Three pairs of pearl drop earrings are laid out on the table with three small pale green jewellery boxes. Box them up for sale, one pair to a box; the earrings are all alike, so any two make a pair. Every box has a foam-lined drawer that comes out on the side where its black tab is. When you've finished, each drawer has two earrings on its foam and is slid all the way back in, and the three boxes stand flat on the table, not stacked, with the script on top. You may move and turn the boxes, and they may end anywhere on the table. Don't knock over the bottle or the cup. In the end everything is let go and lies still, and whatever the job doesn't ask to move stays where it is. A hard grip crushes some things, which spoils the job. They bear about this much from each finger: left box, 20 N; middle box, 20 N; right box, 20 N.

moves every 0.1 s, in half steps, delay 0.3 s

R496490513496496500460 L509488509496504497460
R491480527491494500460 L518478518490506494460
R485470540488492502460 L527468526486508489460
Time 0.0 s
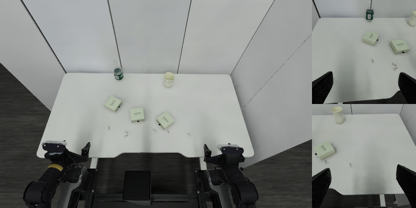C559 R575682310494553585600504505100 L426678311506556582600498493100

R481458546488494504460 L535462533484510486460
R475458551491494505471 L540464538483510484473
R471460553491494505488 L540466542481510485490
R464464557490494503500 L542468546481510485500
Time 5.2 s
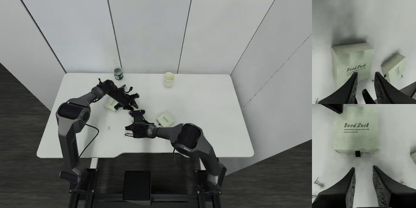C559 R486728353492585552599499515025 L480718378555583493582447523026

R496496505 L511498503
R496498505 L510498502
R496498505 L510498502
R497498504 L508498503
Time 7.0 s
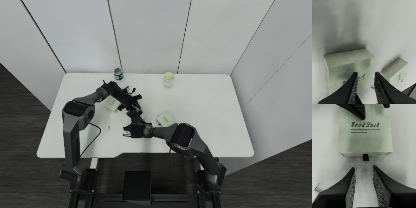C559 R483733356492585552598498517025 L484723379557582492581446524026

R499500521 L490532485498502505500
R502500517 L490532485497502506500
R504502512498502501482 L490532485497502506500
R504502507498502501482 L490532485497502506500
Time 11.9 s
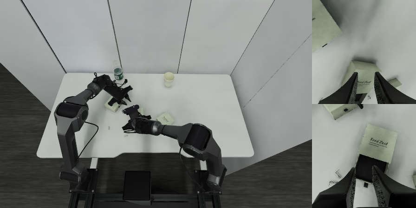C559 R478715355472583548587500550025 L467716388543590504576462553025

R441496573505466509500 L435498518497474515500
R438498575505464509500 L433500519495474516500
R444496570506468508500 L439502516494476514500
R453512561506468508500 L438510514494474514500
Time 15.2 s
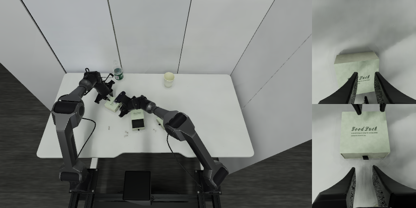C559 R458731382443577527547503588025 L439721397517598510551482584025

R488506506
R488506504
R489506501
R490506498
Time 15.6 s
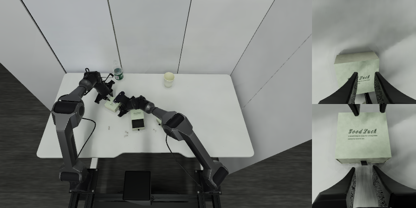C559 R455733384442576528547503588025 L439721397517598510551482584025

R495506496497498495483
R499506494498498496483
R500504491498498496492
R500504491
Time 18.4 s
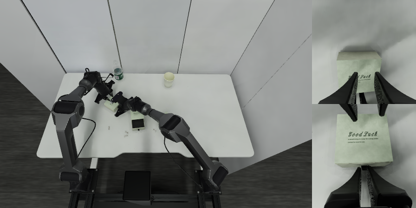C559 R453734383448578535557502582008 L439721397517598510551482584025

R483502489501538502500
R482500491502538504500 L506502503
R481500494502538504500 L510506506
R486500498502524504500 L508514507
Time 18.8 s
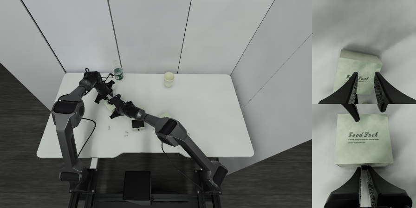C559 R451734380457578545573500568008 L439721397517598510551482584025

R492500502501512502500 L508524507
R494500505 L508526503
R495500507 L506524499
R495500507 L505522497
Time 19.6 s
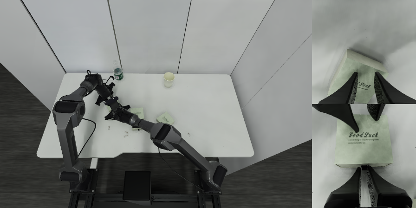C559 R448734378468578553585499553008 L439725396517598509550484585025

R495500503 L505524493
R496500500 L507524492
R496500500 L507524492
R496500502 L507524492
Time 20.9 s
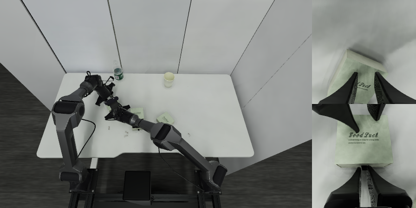C559 R448734378465577554584500554008 L439725397517598512550481585025

R523504470 L507524492
R520502474 L507524492
R518502475 L507524492
R518502475 L507524492
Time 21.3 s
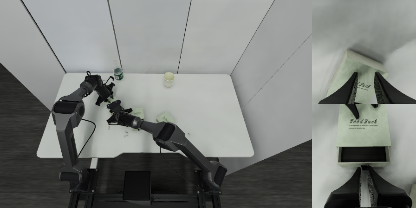C559 R452734373465576554584501554008 L439725397517598512550481585025

R518504475 L507524492
R520504474 L507524492
R520504474 L507524492
R517502480 L507524492
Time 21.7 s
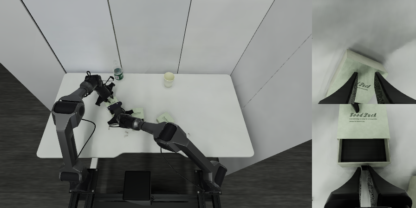C559 R453734370465576554584501554008 L439725397517598512550481585025

R512502485 L507524492
R511502487 L507524492
R511502490 L507524492
R511502490 L507524492
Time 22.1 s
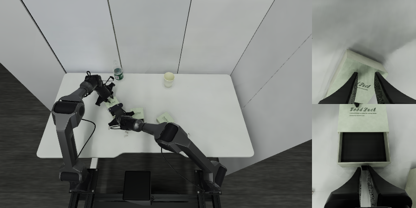C559 R454734368465576554584501554008 L439725397517598512550481585025

R511502490 L507524492
R509502491 L507524492
R508502494 L507524492
R504502495 L507524492
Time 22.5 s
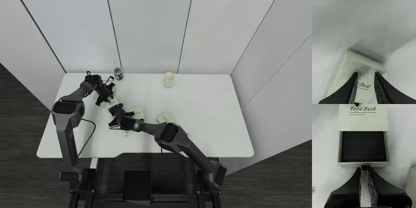C559 R454734368465576554584501554008 L439725397517598512550481585025

L507524492
L507524492
L507524492
L507524492
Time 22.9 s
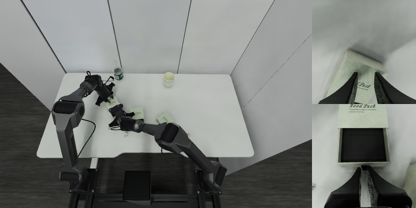C559 R455734367466577554585500553008 L439725397517598512550481585025

R500500500500500500517 L506506503
R500500500500500500517 L507488514
R504474498501500502510 L513472500494500501500
R507444501 L520456483495498503500
R528426492495498498500 L533456456495494503500
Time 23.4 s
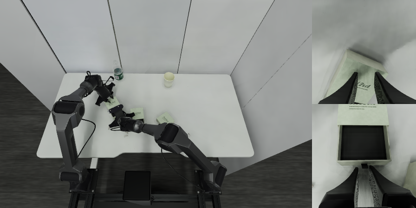C559 R456735366468578553585499553024 L439725397517598511550482585025

R544416489488496495500 L541456440496492505500
R553420486485494492500 L542466433496490505500
R565434486481494490500 L541478431496488505500
R577446487480492488500 L538484431496488505500
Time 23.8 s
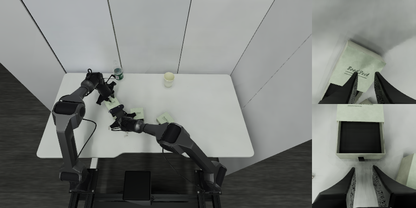C559 R459731363469580551584498555025 L442720394516598508549485586025

R582454484479492486500 L539486432496488505500
R561462491486494491500 L531488455499492503500
R560470489487496493500 L530492457500492504500
R567476486486494491500 L533494451500490504500
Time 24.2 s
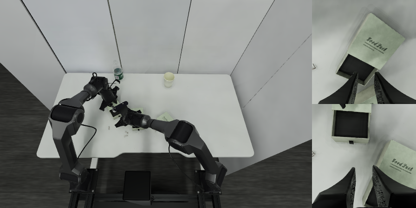C559 R470722359474588540581497559025 L448717381512599504544491589025

R578480482483492489500 L539496441500488504500
R562480490487496493500 L532494457501492502500
R562480490487496493500 L530502457501492502500
R568482487486494494500 L532508454501490502500
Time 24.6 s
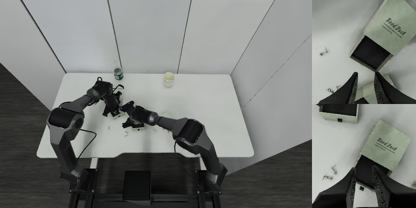C559 R483719354481594529578497563025 L454717370508600501539496592025

R578484482484492490500 L538514444500488504500
R562484488487496493500 L530508457499490503500
R555498489485496492500 L530516457499490503500
R552510491484494490500 L530524457499490503500
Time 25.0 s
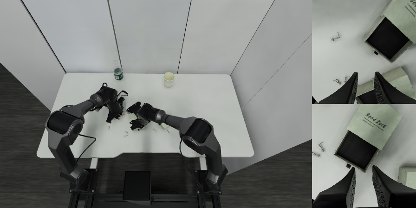C559 R493719351486597520575497566025 L458718363506600500535498594025

R551516489484494490500 L532528457501490502500
R544514493486494491500 L528524463501492502500
R528516497488496495500 L523520475501494502500
R517518502491498496500 L518516482
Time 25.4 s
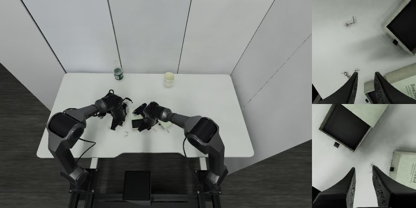C559 R502720348492599511572498569025 L462722354503600497530502595025

R511522503492500497500 L513514486503496501500
R507520505494500497500 L511516487
R505516506 L511514490500496500500
R505514506495500498500 L511514490
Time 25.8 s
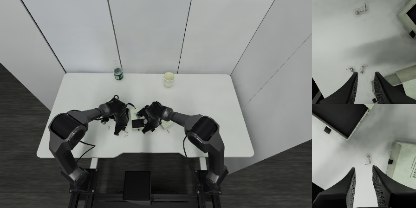C559 R507724346497600503570500572025 L465725349502600497527502596025

R505514509 L509514491
R505514509496502500500 L510516488498498501500
R503506510 L509514491
R499502512 L506510495
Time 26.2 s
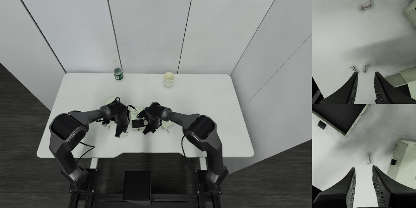C559 R509726345499600501569500572025 L466726348502600498526502597025

R498498510 L505508497
R498496510 L504508498
R497496511 L504508498
R497496511 L504508498
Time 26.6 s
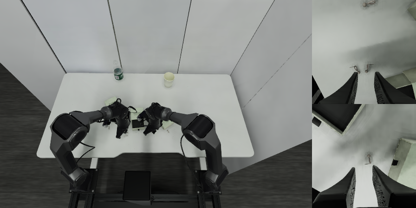C559 R509728345501600499569500573025 L467727347501600497525502597025

R497496511 L504506498
R497496508 L504504498
R498496505
hold
hold
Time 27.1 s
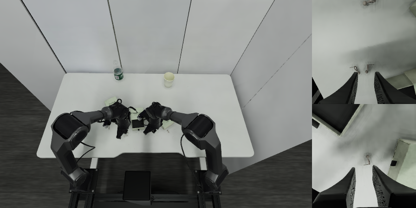C559 R509728346500600499570501572025 L467728347501600497525503597025

hold
R496512509500512500500
R492520515500520500500
R494522514500522500500
R497522511500520500500
R496520509502516499500
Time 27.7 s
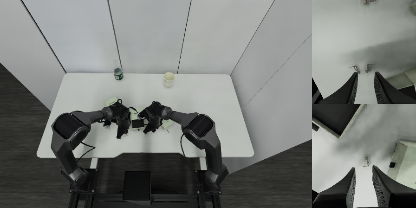C559 R509729347499600499571501570025 L467728346501600497525503597025

R494520510503514501500
R496514509503510501500
R497514506501506502500
R498516505
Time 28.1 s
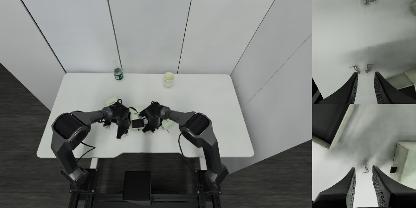C559 R508732348501600498577501563025 L467728346501600497525503597025

R498518505
R497516504
R498510501
R498508501
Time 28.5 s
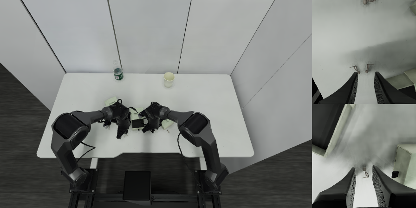C559 R508734349500600498579501561025 L467728346501600497525503597025

R498510501
R498510501
R498508501503502501481
R498508501503502501481
R500510500502502499491
R504508498
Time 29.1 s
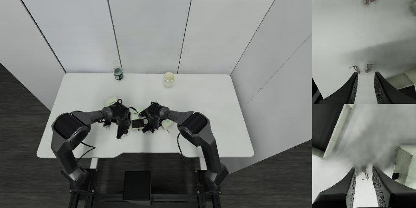C559 R508735349500600498579501561020 L467728346501600497525503597025

R504508498
R504508498
R504508498499498498507
R504508498
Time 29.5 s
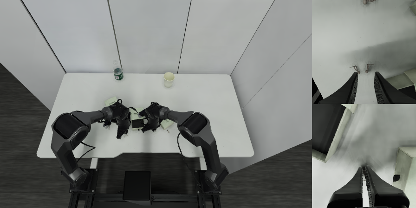C559 R507735349499600499580501560004 L467728346501600497525503597025

R504508498
R504506498
R504506498
R504506498
R504506498
R503506496
R503506496 L495500496500516500500
R504506498 L490500489500532500500
R504506498 L488498486500546500500
R503506496 L488494486502552499500
R504506498 L491490487504552498500
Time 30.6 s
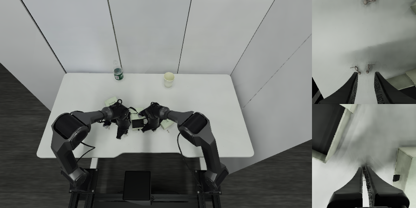C559 R507735349499600499580501560004 L467728346501600496528503596025

R504506498 L492490489504554498500
R504506498 L490490489504554498500
R503506496 L490490489503554496500
R503506496 L490490489504554495500
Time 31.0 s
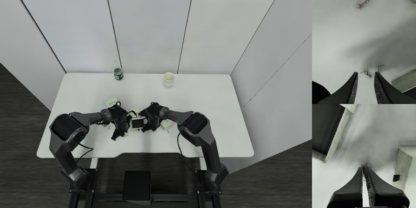C559 R507735349499600499580501560004 L465729342499600494555505584025

R504506498 L490490489504554495500
R504506498 L491490491505552497500
R503506496 L492490493504552498500
R504506498 L494490497504552498500
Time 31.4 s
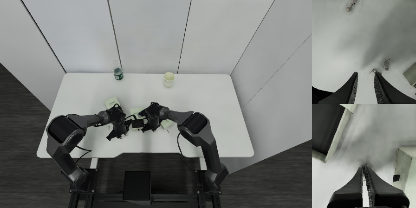C559 R507735349499600499580501560004 L463729339499600494574505567025

R504506498 L495490498504554498500
R504506498 L497490499504554498500
R504506498 L498490501503554496500
R503506496 L499490503504554495500
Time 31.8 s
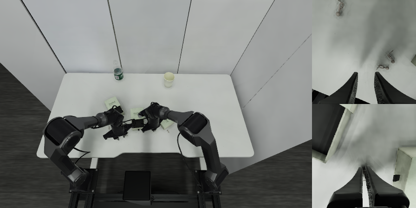C559 R507735349499600499580501560004 L461729337498600494591504541025

R504506498 L500492504504554495500
R504506498 L502492508505552497500
R503506496 L504492512504552498500
R504506498 L505490513504552498500
